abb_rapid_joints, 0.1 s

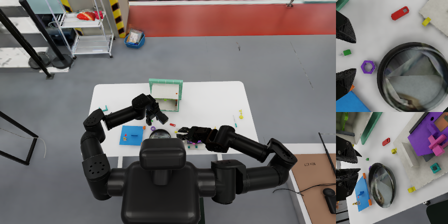R joints -33 -71 52 -139 116 -43 3, 351 -79 142, 36 62 -70, -87 49 -1, 19. L joints -69 30 -86 -88 -21 12 -81, 470 84 53, 0 1 -100, -69 73 1, 48. Camera -122 -30 1256, 49 1 -87, 1 -100 -1
T_ROB_R: MoveAbsJ [-33.5,-70.9,52.1,-139.1,116.0,-42.6,2.7], vmax, fine, tool0;
T_ROB_R: g_MoveTo 19.1;
T_ROB_L: MoveAbsJ [-68.7,29.8,-86.1,-87.6,-21.5,12.4,-80.9], vmax, fine, tool0;
T_ROB_L: g_MoveTo 48.4;

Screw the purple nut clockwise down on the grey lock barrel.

T_ROB_R: g_MoveTo 19.3;
T_ROB_L: MoveAbsJ [-68.9,32.3,-85.8,-90.7,-21.3,12.1,-81.4], vmax, fine, tool0;
T_ROB_L: g_MoveTo 47.3;
